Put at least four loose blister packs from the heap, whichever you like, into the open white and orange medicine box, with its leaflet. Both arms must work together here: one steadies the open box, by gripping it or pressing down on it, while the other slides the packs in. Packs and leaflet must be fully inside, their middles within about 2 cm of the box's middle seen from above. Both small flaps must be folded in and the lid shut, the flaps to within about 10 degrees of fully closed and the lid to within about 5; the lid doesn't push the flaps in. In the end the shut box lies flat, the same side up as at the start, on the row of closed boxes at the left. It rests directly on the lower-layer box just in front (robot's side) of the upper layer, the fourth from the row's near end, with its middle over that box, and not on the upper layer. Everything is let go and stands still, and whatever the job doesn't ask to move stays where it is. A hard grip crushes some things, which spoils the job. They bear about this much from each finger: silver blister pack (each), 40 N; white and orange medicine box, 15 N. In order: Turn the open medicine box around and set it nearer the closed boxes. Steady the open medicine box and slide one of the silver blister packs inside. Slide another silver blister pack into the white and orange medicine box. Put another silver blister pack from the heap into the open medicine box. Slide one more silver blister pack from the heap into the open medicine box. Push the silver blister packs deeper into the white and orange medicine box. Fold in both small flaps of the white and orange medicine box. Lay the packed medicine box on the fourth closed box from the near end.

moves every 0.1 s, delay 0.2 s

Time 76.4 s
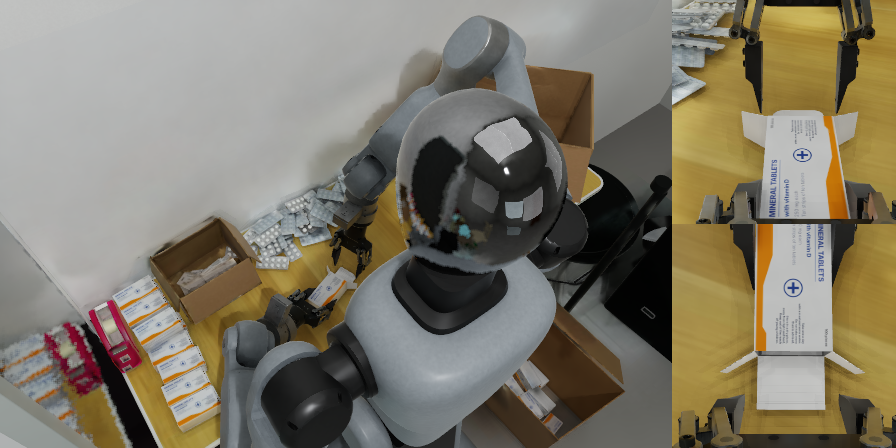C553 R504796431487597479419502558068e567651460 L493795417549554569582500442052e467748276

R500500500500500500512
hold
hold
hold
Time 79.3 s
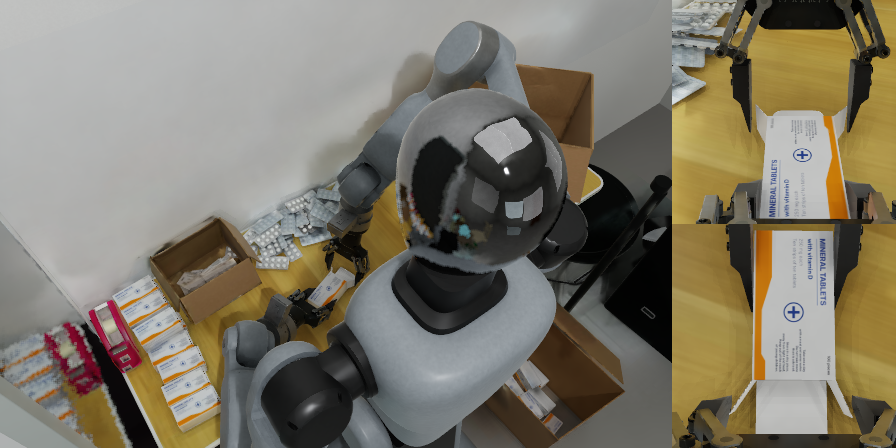C553 R501798427487597479419502558076e563653460 L493795417549554569582500442052e467748276

R499500498500500500488
R500500499500500500488
R500500498500499500488
R499500497500499500488
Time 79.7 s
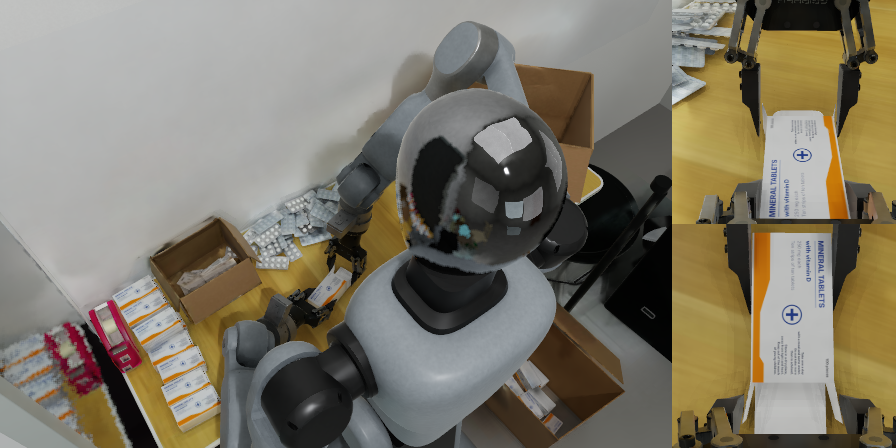C553 R501798427487597480419502558060e563653460 L493795417549554569582500442052e467748276

R499500497499500500488
R499499497499500501488
R502496502496501504488
R505493506492502506488
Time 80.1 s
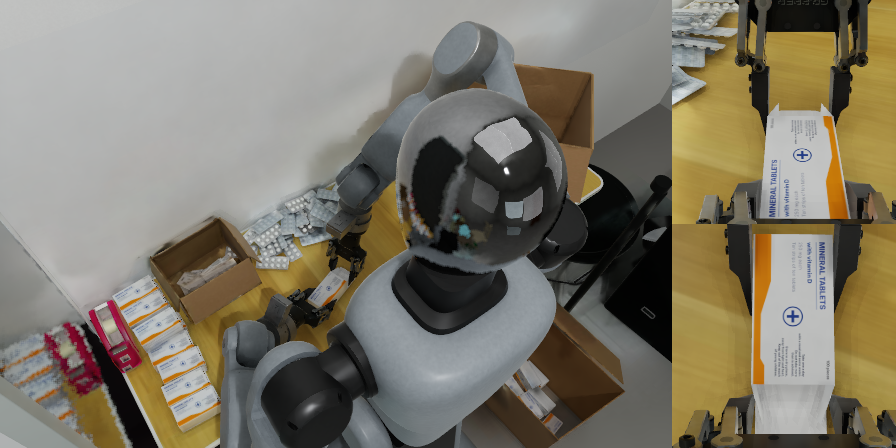C553 R501799427488597480419502558046e564653461 L493795417549554569582500442052e467748276

R510494512489505508488
R510496518490507509488
R510500514494505505488
R508501510494504504488
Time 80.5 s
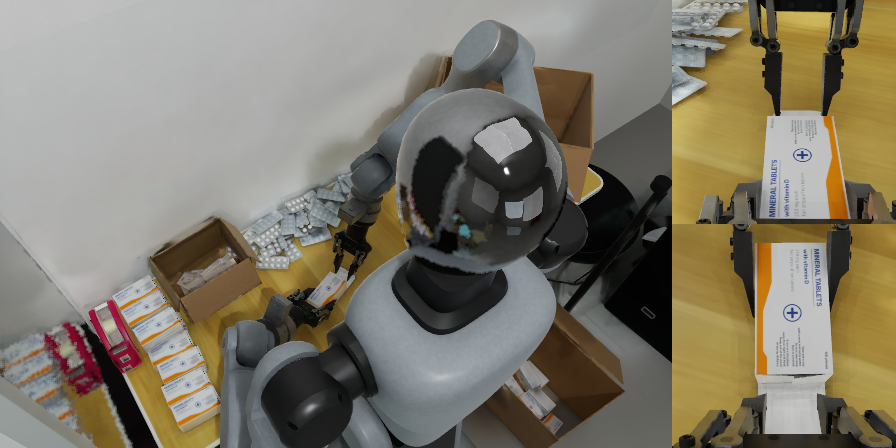C553 R502796428477592468420501561030e573655462 L493795417549554569582500442052e467748276

R506500508493505506488
R508502512494506505492
R508502508495504504500
R506501508496504504500
